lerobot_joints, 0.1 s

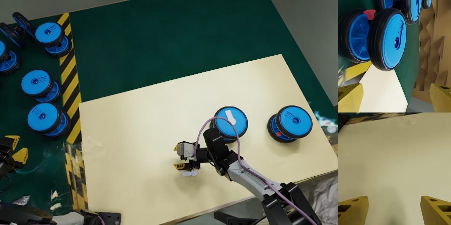R joints 32 99 45 9 -51 -36, 251 3 87, -4 89 -45, 100 3 -3, 53. L joints 70 95 66 -41 62 -24, 254 574 175, 89 -16 -43, 43 -6 90, 68. Camera 109 26 956, 35 2 -93, 5 -100 0
{"right_j1.pos": 32.3, "right_j2.pos": 99.3, "right_j3.pos": 44.9, "right_j4.pos": 9.4, "right_j5.pos": -50.9, "right_j6.pos": -36.0, "right_grip.pos": 57, "left_j1.pos": 69.5, "left_j2.pos": 94.5, "left_j3.pos": 65.5, "left_j4.pos": -40.5, "left_j5.pos": 62.5, "left_j6.pos": -24.1, "left_grip.pos": 72}

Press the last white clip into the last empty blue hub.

{"right_j1.pos": 38.8, "right_j2.pos": 96.6, "right_j3.pos": 54.5, "right_j4.pos": -23.9, "right_j5.pos": -30.0, "right_j6.pos": -45.9, "right_grip.pos": 58, "left_j1.pos": 69.5, "left_j2.pos": 94.5, "left_j3.pos": 65.5, "left_j4.pos": -40.5, "left_j5.pos": 62.5, "left_j6.pos": -24.1, "left_grip.pos": 73}
